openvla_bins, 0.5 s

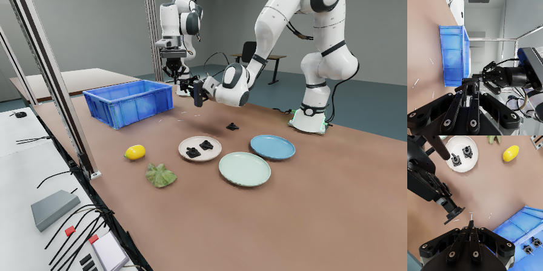R -157 -298 979, 0 87 50, -97 11 -19, 2. L -90 -269 953, -75 -32 58, -1 -87 -49, 18. Camera 479, 0 -87 -49

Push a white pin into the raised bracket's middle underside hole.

146 126 132 128 128 128 0 128 128 128 128 128 128 1
